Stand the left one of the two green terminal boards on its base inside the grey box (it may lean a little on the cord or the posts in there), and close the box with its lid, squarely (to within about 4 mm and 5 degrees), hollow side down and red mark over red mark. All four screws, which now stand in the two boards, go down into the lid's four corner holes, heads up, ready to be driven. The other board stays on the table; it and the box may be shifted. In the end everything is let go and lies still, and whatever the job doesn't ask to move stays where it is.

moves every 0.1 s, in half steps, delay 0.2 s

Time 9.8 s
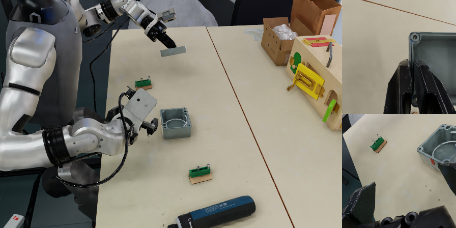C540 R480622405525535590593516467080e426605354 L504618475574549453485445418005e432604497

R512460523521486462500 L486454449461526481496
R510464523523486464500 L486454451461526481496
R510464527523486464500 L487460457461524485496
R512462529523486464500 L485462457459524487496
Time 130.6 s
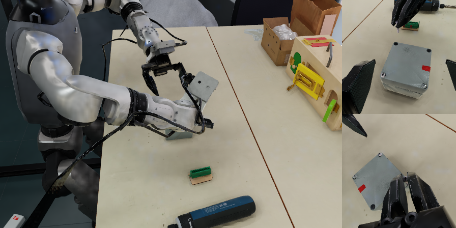C540 R513620401525558578595502469006e463573354 L501616416538539416409498459078e460584492

R494502522502494498500
R497500518
R497496512
R497494510
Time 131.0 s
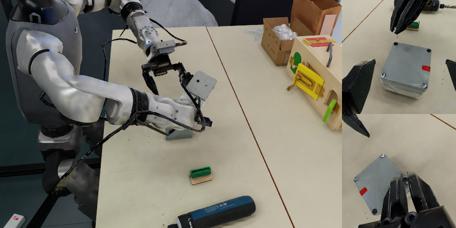C540 R513621404524558578595501470006e464573354 L501616416538539416409499459078e460584492

R497494508
R500494506
R499494508
R500494506
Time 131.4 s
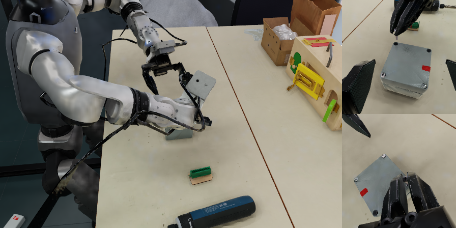C540 R512621404523558578596501471006e464573355 L501616416538539416409498459078e460584492

R502494506
R502496504
hold
hold
hold
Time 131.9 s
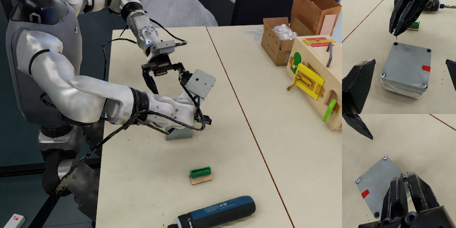C540 R512620405523557579596501471006e464573355 L501616416538539416409498459078e460584492

hold
R500506498
R500512498
R500512498
R504510496
R502512496
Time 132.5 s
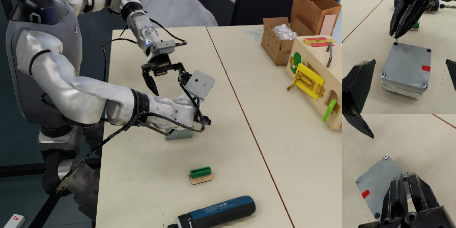C540 R512621405522557579596501472006e464574355 L501616416538539416409498459078e460584492

R502516496
R502516496
R502512494
R500508494
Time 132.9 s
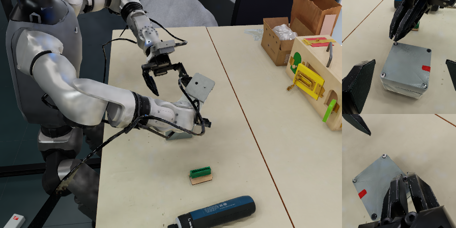C540 R512623406523556580596501472006e464575355 L501616416538539416409498459078e460584492

R498508494
R498508494
R498508494
R498508494
R498508494
R498508494
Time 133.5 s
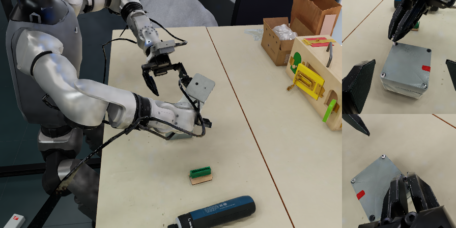C540 R513623406523555580596500472006e465576355 L501616416538539416409498459078e460584492

R498506494
R498498496
R498488496
R498482498
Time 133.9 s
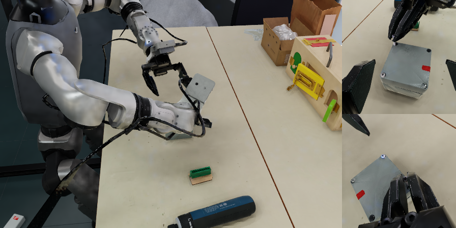C540 R513623406523556580596500472006e465576355 L501616416538539416409498459078e460584492

R501466508
R501470508
R501478508506498496500
R503480510506498496500
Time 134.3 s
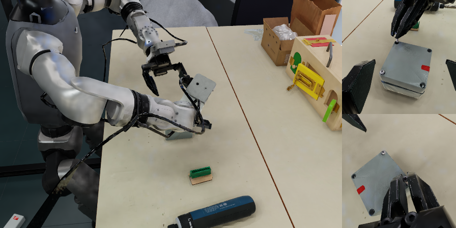C540 R512623403523559577595501470006e464574355 L501616416538539416409498459078e460584492

R505480510506498496500
R503482510506498496500
R503482512506498496500
R503484510506500496500
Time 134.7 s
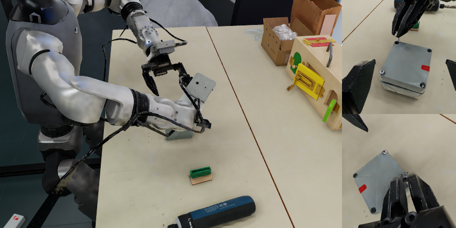C540 R512622403522559577596502471006e464574355 L501616416538539416409498459078e460584492

R504488506
R502494504
hold
hold
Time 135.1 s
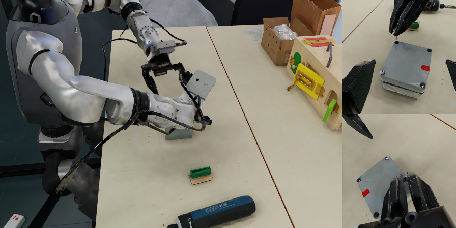C540 R512620405523557579596502471006e464573355 L501616416538539416409498459078e460584492

hold
R500506496
R498512494
R496512494
R498516494
R498518496
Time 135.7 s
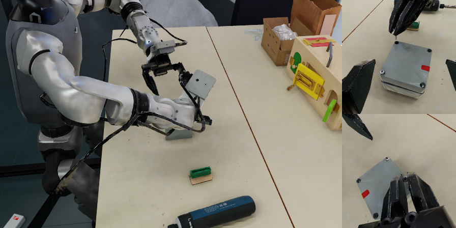C540 R513620405523556579596501471006e464574355 L501616416538539416409498459078e460584492

R498522496
R498524496
R496520496
R496514496
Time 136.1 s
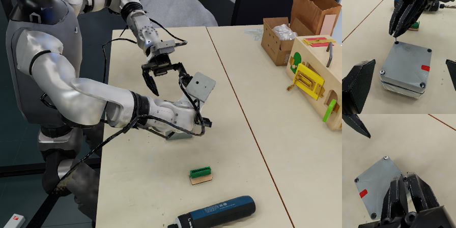C540 R513622405524555580596501471006e464575355 L501616416538539416409498459078e460584492

R496512496
R496512496
R496512496
R496512496
R496510496
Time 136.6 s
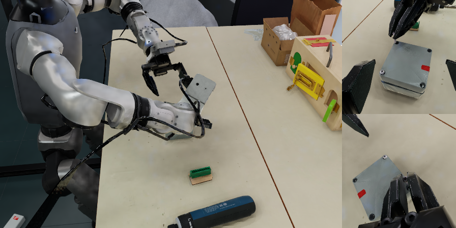C540 R513623405524555580596501471006e464575355 L501616416538539416409498459078e460584492

R498506498
hold
hold
hold
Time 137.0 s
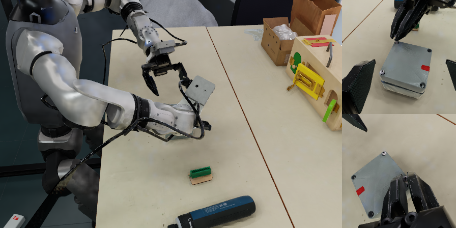C540 R512624404523556579596501471006e464576355 L501616416538539416409498459078e460584492

R500504500
R500506500
R500508500
R500508500
R500508500
R500510500
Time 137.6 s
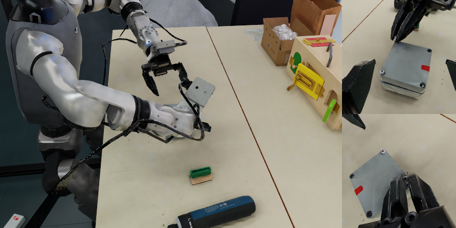C540 R512625404523557579596502471006e464576355 L501616416538539416409498459078e460584492

R500506500
hold
hold
hold
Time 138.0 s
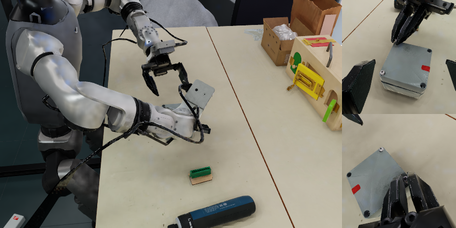C540 R512626404523557579596502471006e465577355 L501616416538539416409498459078e460584492

R500500500500500500514
R500500500500500500507
hold
hold
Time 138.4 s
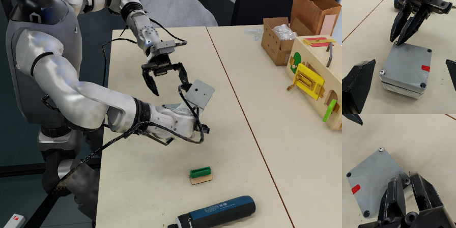C540 R512626404523557579596502471013e465577355 L501616416538539416409498459078e460584492

hold
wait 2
R500484500
R500470498
R492452477500498500537
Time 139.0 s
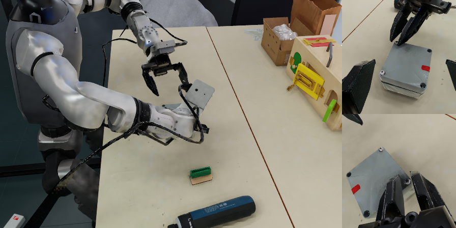C540 R512626404523557579596501471014e464577355 L501616416538539416409498459078e460584492

R485442459500498500537
R482436446502500500522
R480438446
R483450457
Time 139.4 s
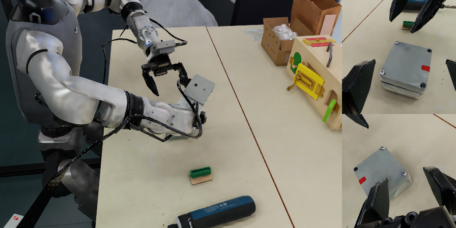C540 R511619397524559577596500471047e461572352 L501616416538539416409498459078e460584492

R488462469
R497476486
R502484496
R504488502
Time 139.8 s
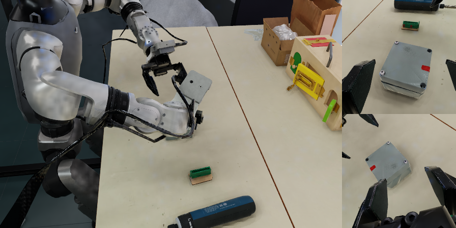C540 R508612390522559578596501472049e456568350 L501616416538539416409498459078e460584492

R504488500
R504490500
R504490502
R504492500
R502494500
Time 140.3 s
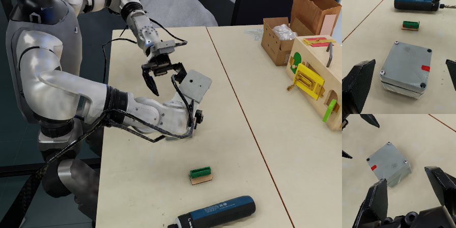C540 R508611390522558578596501472049e456568350 L501616416538539416409498459078e460584492

hold
hold
hold
hold
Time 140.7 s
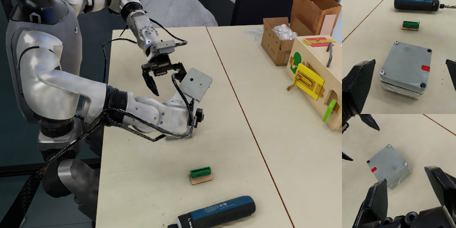C540 R508610390523557579596501471049e455568350 L501616416538539416409498459078e460584492

hold
hold
hold
hold
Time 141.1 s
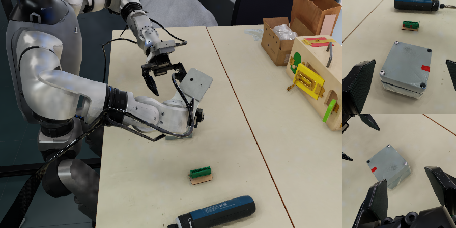C540 R508610390523557579596501471049e455568350 L501616416538539416409498459078e460584492

hold
hold
hold
hold
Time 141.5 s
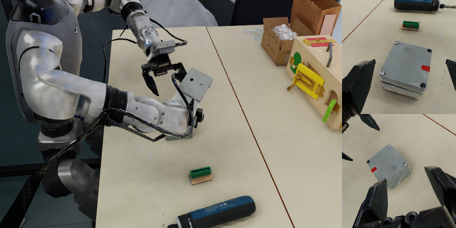C540 R508610390523557579596501471049e455568350 L501616416538539416409498459078e460584492

hold
hold
hold
hold
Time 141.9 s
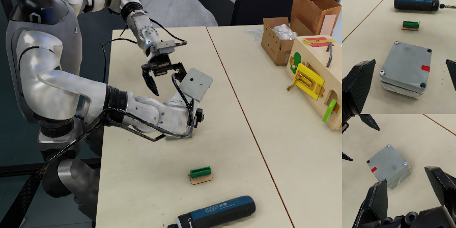C540 R508610390523557579596501471049e455568350 L501616416538539416409498459078e460584492

done
